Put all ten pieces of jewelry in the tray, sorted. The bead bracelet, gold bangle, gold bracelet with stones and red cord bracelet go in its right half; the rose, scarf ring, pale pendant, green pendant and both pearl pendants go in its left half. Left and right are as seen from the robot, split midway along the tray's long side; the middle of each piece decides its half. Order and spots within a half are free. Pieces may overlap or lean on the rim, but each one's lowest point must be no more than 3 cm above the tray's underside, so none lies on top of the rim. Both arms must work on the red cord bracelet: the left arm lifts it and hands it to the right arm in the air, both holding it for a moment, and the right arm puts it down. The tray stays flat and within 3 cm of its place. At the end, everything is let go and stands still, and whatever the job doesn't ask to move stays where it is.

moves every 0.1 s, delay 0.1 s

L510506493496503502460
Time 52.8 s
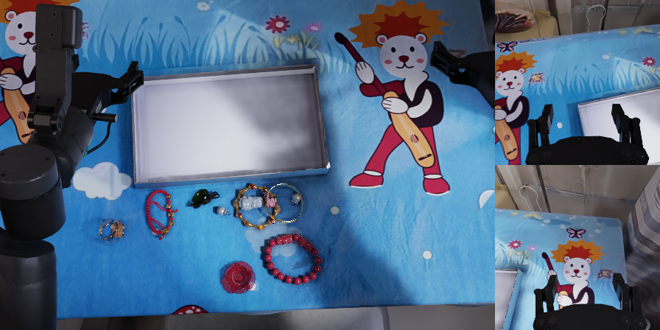C574 R571675342490556582599497514072e594668216 L453678336508560580599503488073e436669210

L520512486493507504460
L526512483492509506460
L528513482491509506477
L526511485493508505489
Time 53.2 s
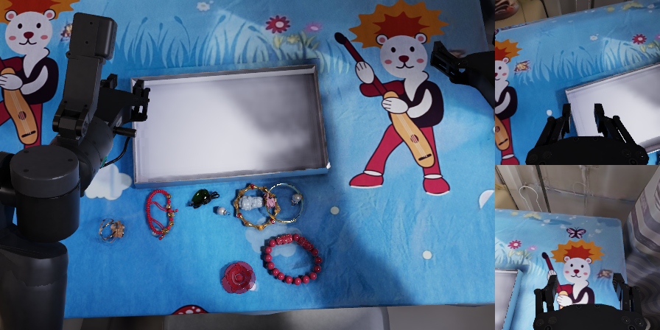C574 R571675342490556582599497514072e594668216 L461683331512568572598505479025e432667212

L522514483492509508500
L525515482491509508500e463478531
L522512485492508507500
L522512486493509506500
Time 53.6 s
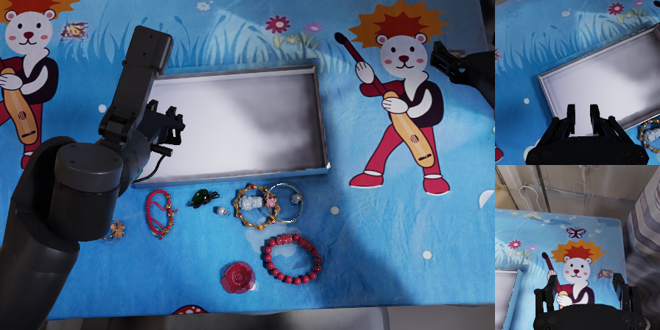C574 R571675342490556582599497514072e594668216 L472689323514578561594509467019e418660221

L525514484492509506500
L523513485492508506500e492487533
L523512486493508506500e496487534
L523513485493509507500
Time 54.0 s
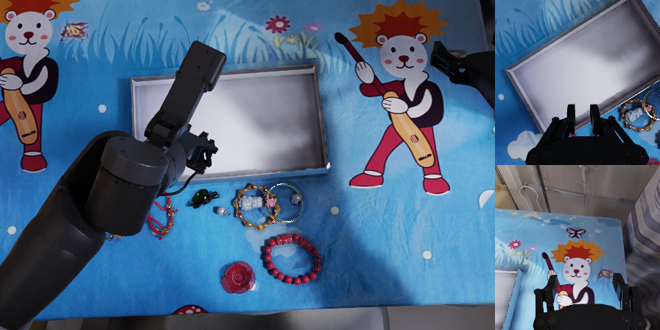C574 R571675342490556582599497514072e594668216 L482695316515586548588510454019e414656233

L523512486493508506500
L525512485492508505500e510493532
L526514484491509506500e512491534
L523512487493508506500
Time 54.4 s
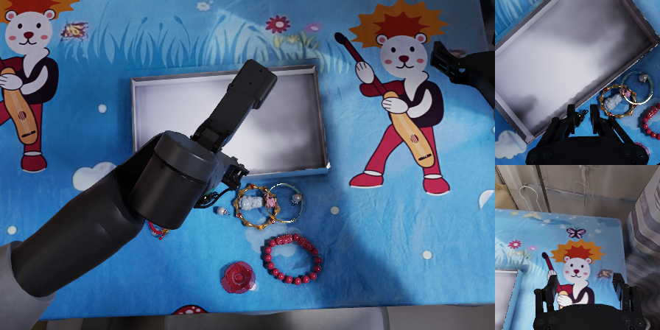C574 R571675342490556582599497514072e594668216 L492701309513593535581510443019e417653245

L524512487493508506500
L526514484492509506500e513477543
L522512488493508506500
L521514488493508506500
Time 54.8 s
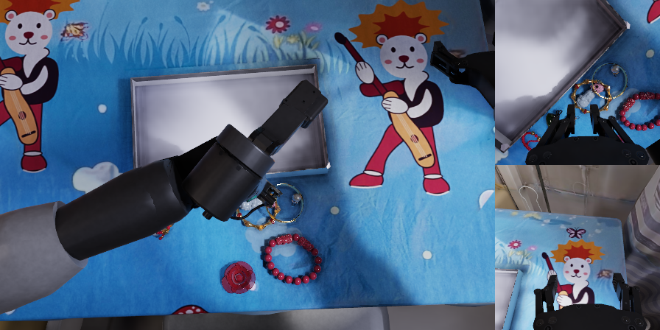C574 R571675342490556582599497514072e594668216 L503707302510597521573508433019e423648259

L522516486492508506500e525487528
L520515487493508506500e525486526
L511508496497505504500
L508509496497504503500
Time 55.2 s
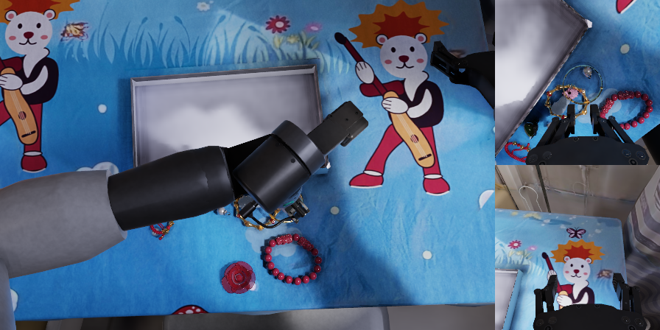C574 R571675342490556582599497514072e594668216 L511712297504599510565505425019e431643270

L508511494496504502500e512489513
L509510493496503502500e512485516
L504507500498503503500
L505507498498503502500
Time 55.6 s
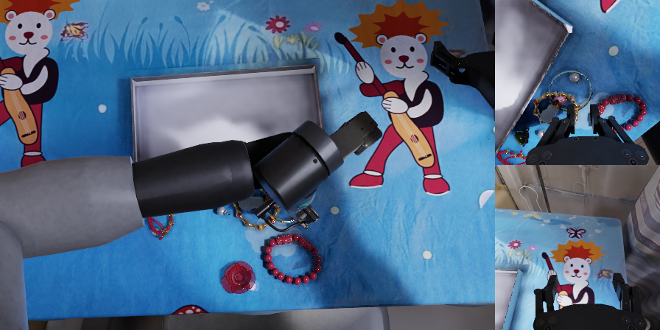C574 R571675342490556582599497514072e594668216 L514716294502600505561503421019e436639274

L504506497498502502500e509488511
L504505497498502502500e509483513
L503504501
L503505498498501501500
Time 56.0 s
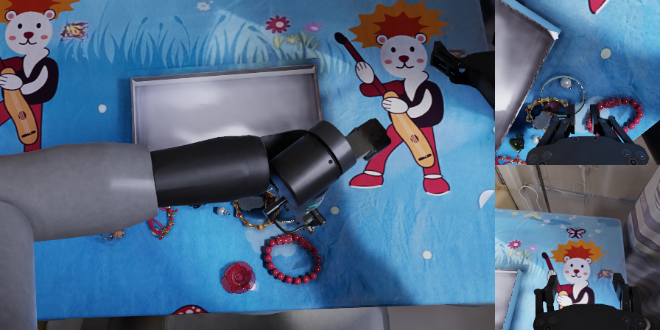C574 R571675342490556582599497514072e594668216 L516718293500600501559501419019e440636278

L503504498e508487509
L501503499e505486509
L498500503
L499500501
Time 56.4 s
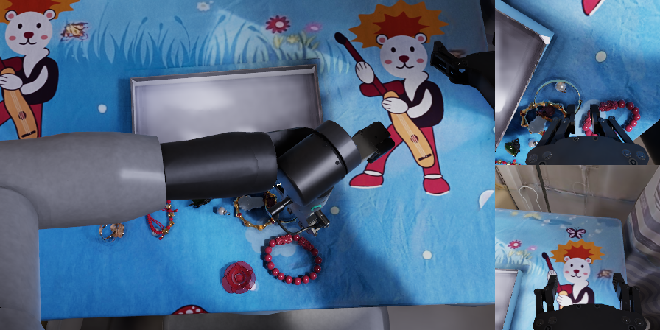C574 R571675342490556582599497514072e594668216 L517720292499600499558500419019e442633280

hold
hold
L499503500
L499505500
L498508499500501501500e504490506
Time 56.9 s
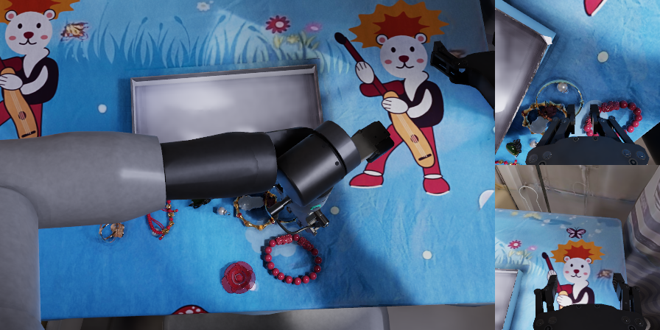C574 R571675342490556582599497514072e594668216 L517720293499600500558500419019e442632281

L498509498e505487507
L497506502
L497507501
L498506500
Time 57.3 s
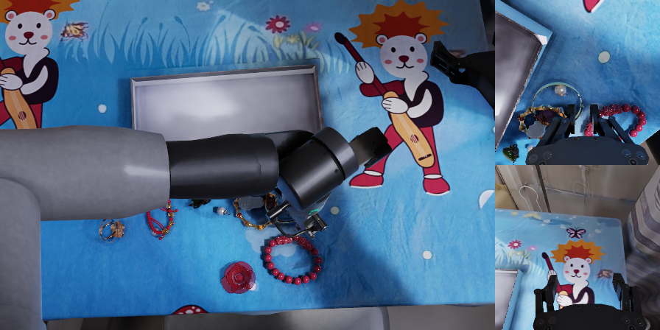C574 R571675342490556582599497514072e594668216 L516723292498600500557501418019e443630282

L499506498e504489506
L499505499e505486507
L498503503
L499503502
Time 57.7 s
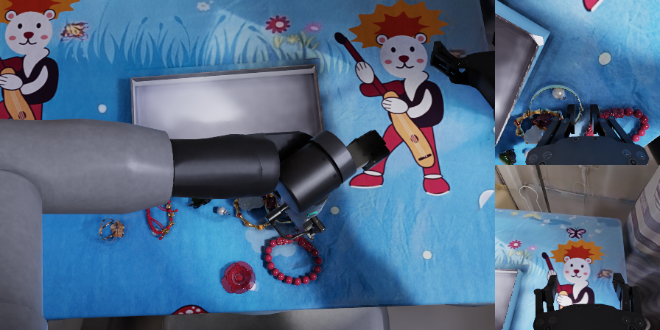C574 R571675342490556582599497514072e594668216 L516725292498600500558501418019e444627284

L500503500
L500503500e504491504
L500503499e505490505
L500500500
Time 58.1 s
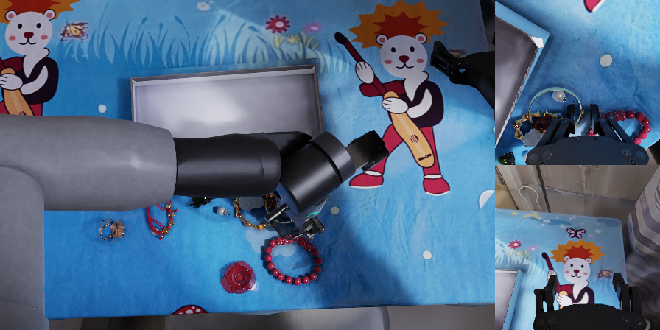C574 R571675342490556582599497514072e594668216 L517726292499600500558501418019e445626284

L500500500
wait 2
L500501500
L500502500
L499501500500500500492
L499501500500500500492
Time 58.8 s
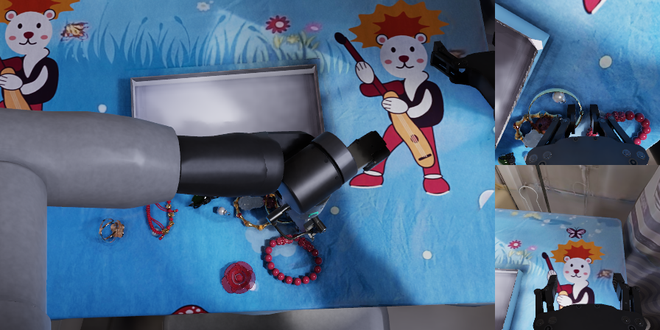C574 R571675342490556582599497514072e594668216 L517726292498600500557501418017e446625285

L499501500500500500489
L500501500500500500491
L500501500500500500494
hold
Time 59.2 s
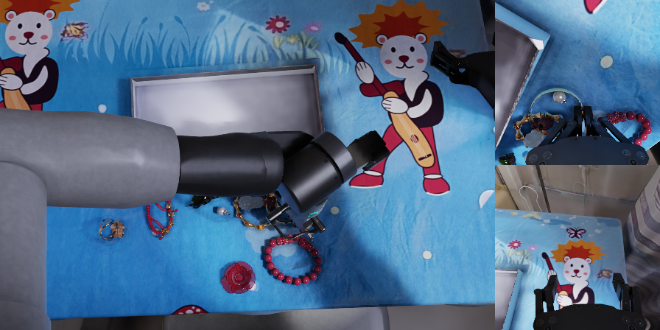C574 R571675342490556582599497514072e594668216 L517726292498600500557501418004e446625285

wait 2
L500495499
L500490499
L500481501
L500475502e497478506
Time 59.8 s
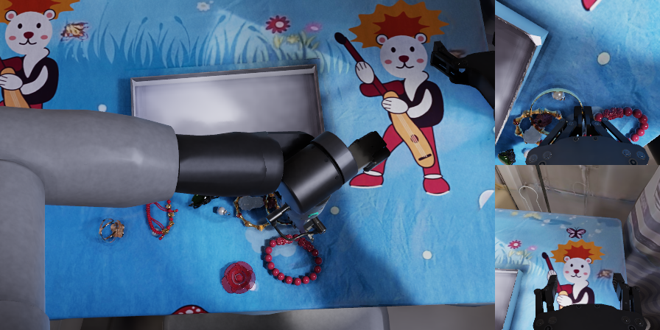C574 R571675342490556582599497514072e594668216 L516724291498600499558501418004e446623285

L501472503e497476507
L499472504
L499483503
L500493503
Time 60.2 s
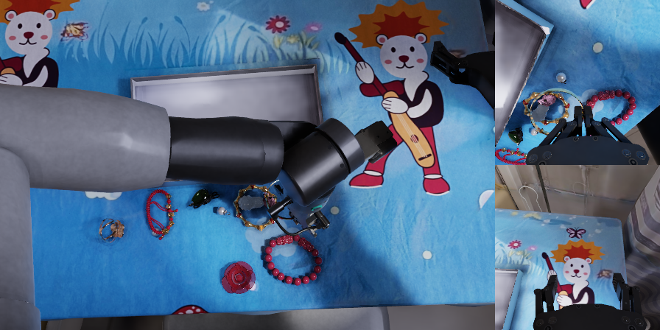C574 R571675342490556582599497514072e594668216 L516715291498600499558501418004e445616287

hold
hold
L502497515
L503495528500501500498
L504495537501502499498
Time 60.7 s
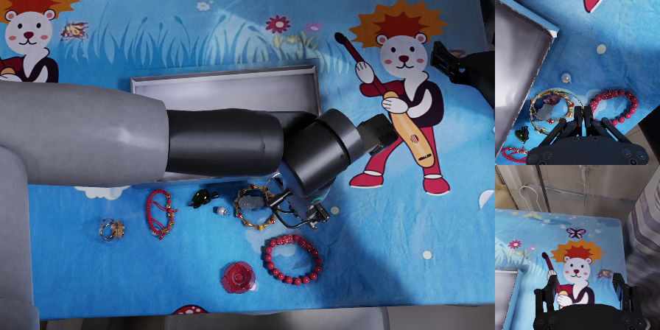C574 R571675342490556582599497514072e594668216 L516713295498600499557501418003e445615287

L505497537
L504498533500501500498e514490504
L505500532e518487504
L502499538501502501498
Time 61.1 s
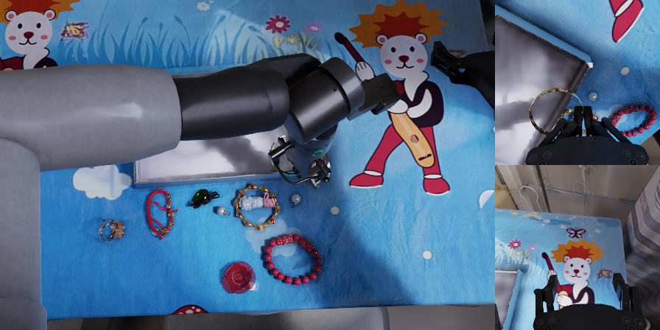C574 R571675342490556582599497514072e594668216 L518712309499600499554500416003e449613288

L501500535
L503500533500501500498
L505501533e526488501
L503501531500501500498e529485501
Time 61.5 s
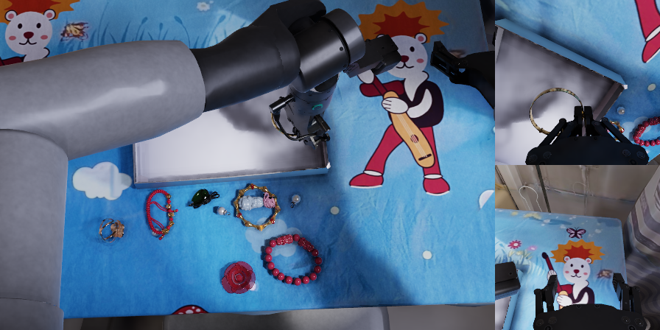C574 R571675342490556582599497514072e594668216 L519712323499600499552499414003e456612289

L499509534502502501498
L499520531501502501498
L500517517
L499520505
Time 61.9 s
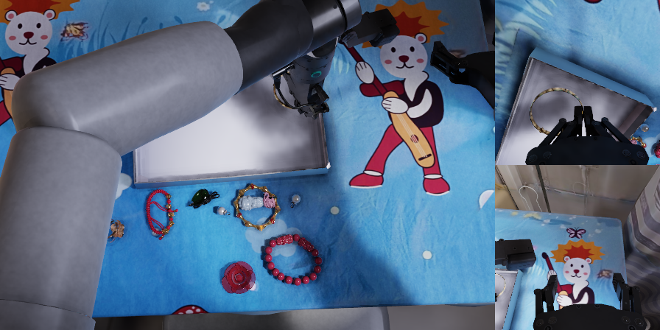C574 R571675342490556582599497514072e594668216 L520716335500600500549500413003e468611289

L499528501
L499524497
L501514496
L502506499500500500514
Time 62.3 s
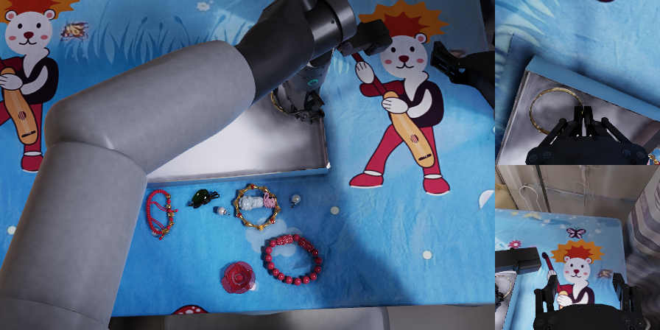C574 R571675342490556582599497514072e594668216 L519724336498600500549501413003e472617287

L502504498499500499512
L502501497499500499509
L500499499
L500490499
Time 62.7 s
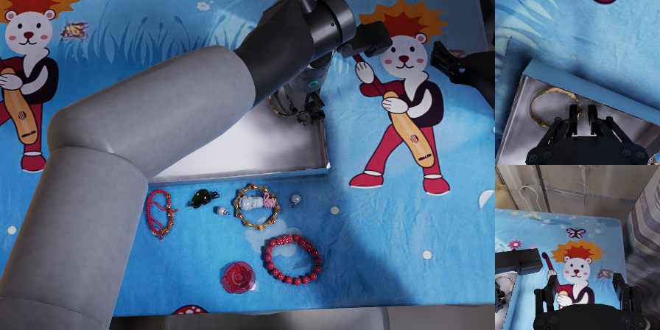C574 R571675342490556582599497514072e594668216 L519725335499600500549500413014e471619286

L500482500
L500473502
L501468501
L501479502
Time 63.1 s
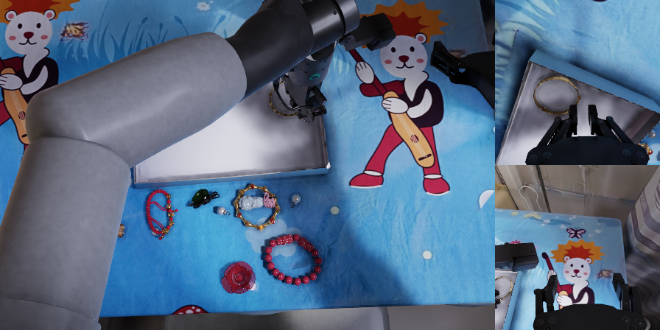C574 R571675342490556582599497514072e594668216 L519717335499600499549500413014e468615288

L501493502
hold
hold
L499499486501496499509
L498497473501491498509
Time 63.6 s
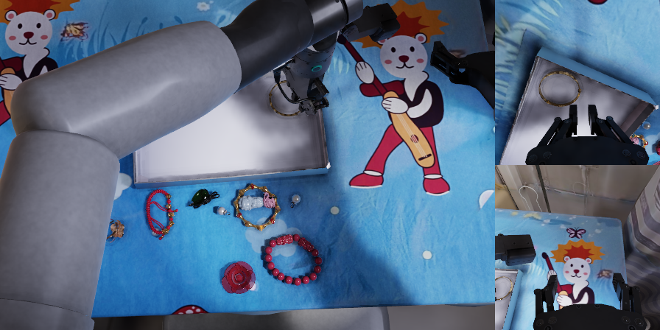C574 R571675342490556582599497514072e594668216 L519713335499600501551502414016e464613289

L499498462500490497506
L501499460500490496500e467510497
L500500465500491497500e476497500
L494501469502491499500
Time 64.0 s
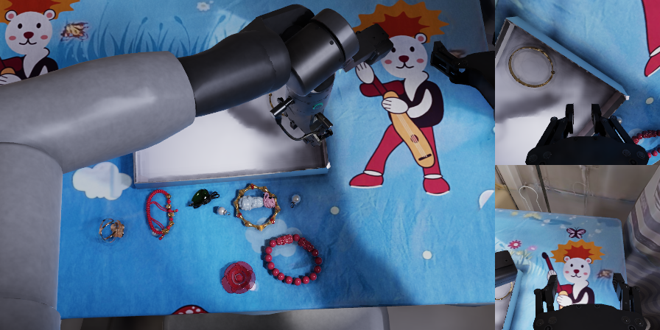C574 R571675342490556582599497514072e594668216 L519713322502600502563500423022e451618288

L495501470503491499500
L495502470501492499500
L497502481500496499500
L497504485500497499500
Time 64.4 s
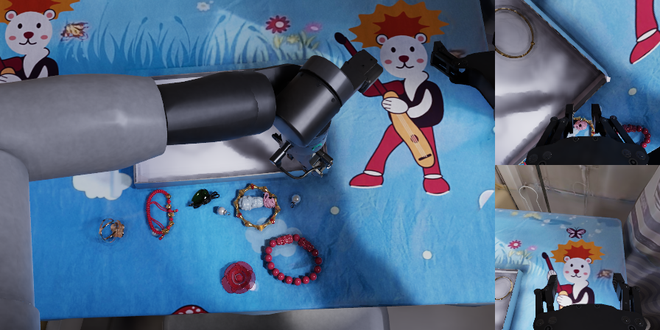C574 R571675342490556582599497514072e594668216 L518713311504600506573501431022e444617287

L498505485501495499500
L498505483500496500500
L498504485500497500500
L498504489500497500500e493513495
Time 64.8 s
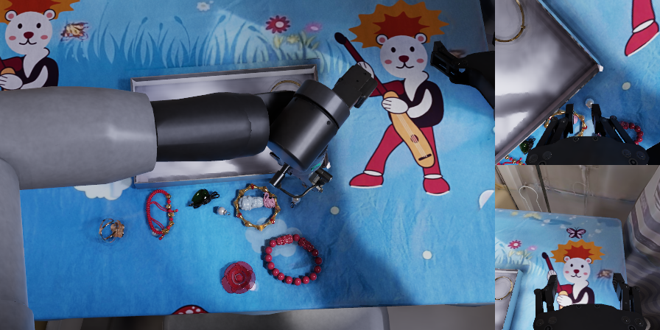C574 R571675342490556582599497514072e594668216 L518714306505600507577501436022e441619286

L498504490499497500500e493514494
L500503490499497499500
L500502491
L499502491500498499500
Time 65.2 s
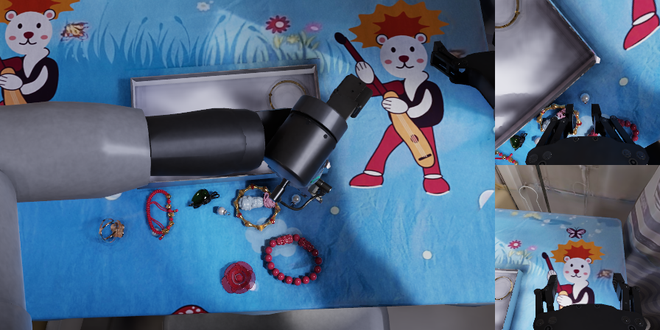C574 R571675342490556582599497514072e594668216 L517715302504600507579501439022e439622284

L499502494
L499502497
hold
hold
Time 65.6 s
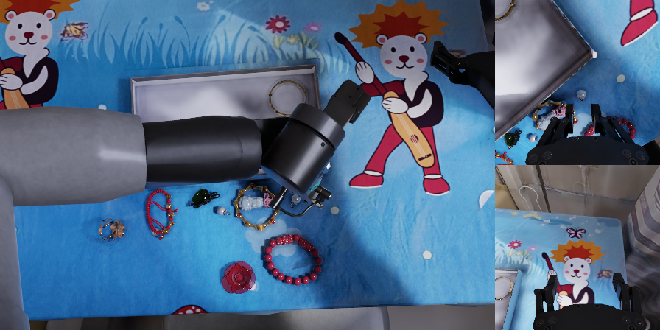C574 R571675342490556582599497514072e594668216 L517715300505600507580500440022e439623284

hold
L499511498
L499520498
L499525496
L500525498
L500519498
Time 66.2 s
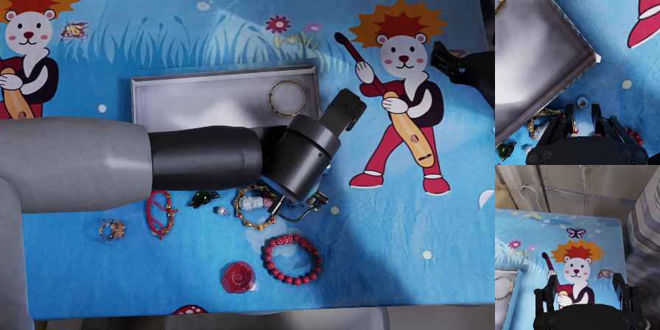C574 R571675342490556582599497514072e594668216 L517722300505600508580501440022e440626283

L500512498e501513495
L500505499500500500495e500510496
L500502499500499500495
L499502498500499500492
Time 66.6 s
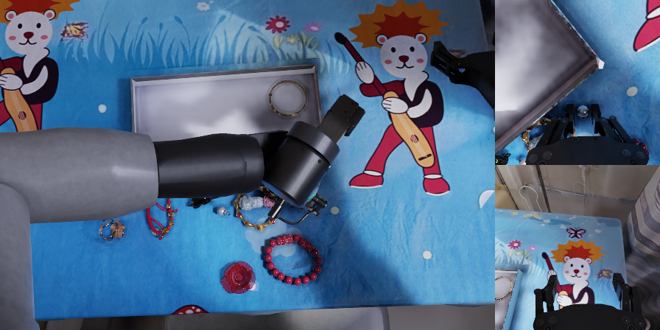C574 R571675342490556582599497514072e594668216 L517726300505600508580501440020e440630281

L500502498499500500492
L500502498499500500493
L500501499499500500495
L501501498500500500495
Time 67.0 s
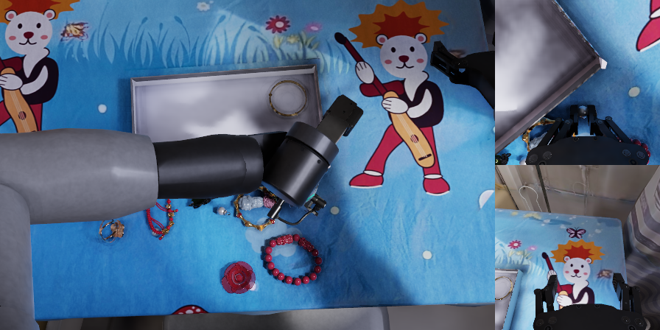C574 R571675342490556582599497514072e594668216 L517726300505600508580501441012e440630281

L501501498500500500495
L500501498499500500495
L500495498499500500506
L500490498
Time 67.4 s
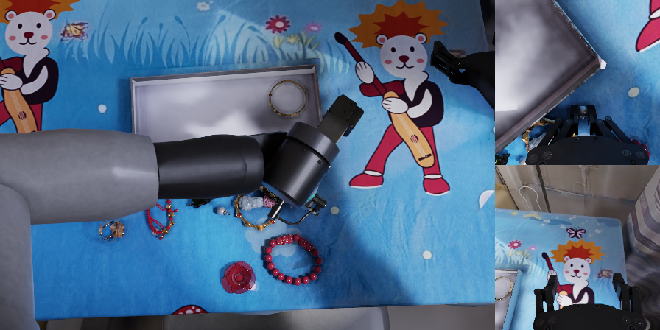C574 R571675342490556582599497514072e594668216 L517726300505600508581501441011e440630281

L500481501
L501476502
L501473503
L501473502
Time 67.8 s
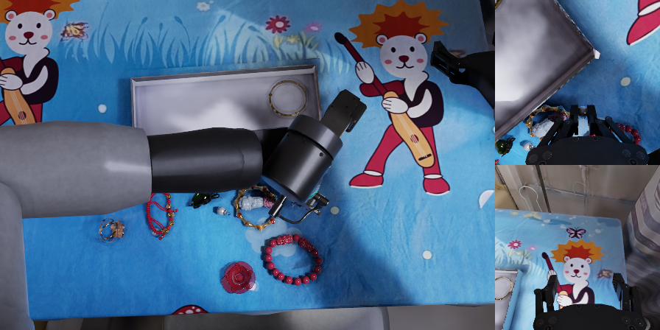C574 R571675342490556582599497514072e594668216 L517719299505600507581501441012e439627282

L501483502
L501494502
hold
hold
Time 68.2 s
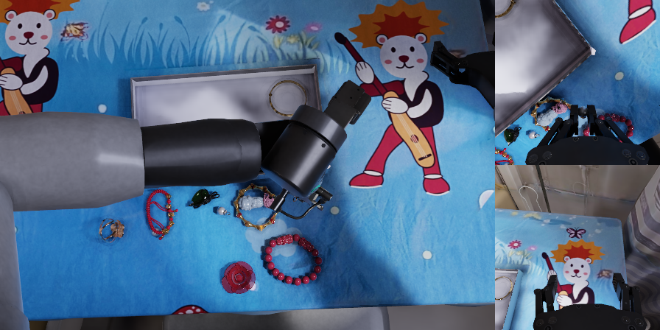C574 R571675342490556582599497514072e594668216 L517714300505600508581501441012e437624283

L488497509500503500500
L476495518500506500500
L478495518501504500500
L479497517501504500500
L475498519500506500500
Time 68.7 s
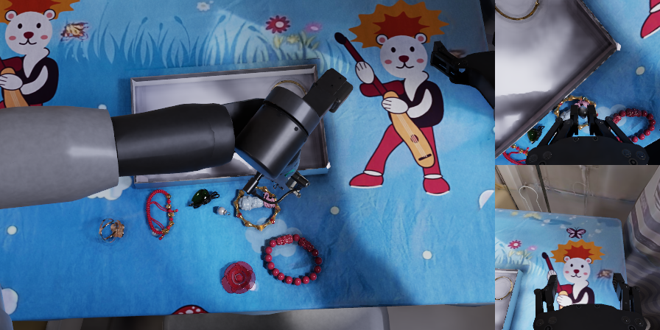C574 R571675342490556582599497514072e594668216 L509713305505600507576501435012e432622282

L470497523500506500500
L480497517500503500500
L480498516500503500500
L476499519500506500500
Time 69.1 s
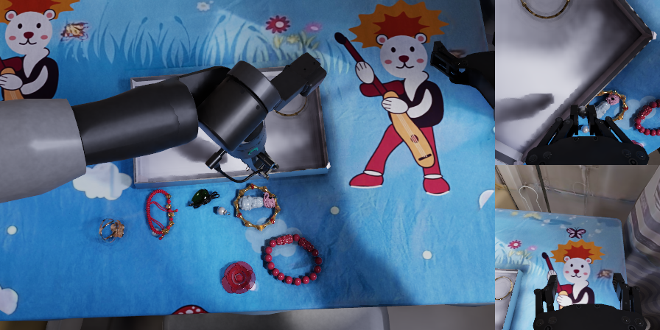C574 R571675342490556582599497514072e594668216 L500712311506600507570500429012e425619280

L469499523501505500500e487480499
L480499516500503500500e494476503
L476499518501504501500
L473500520501506501500
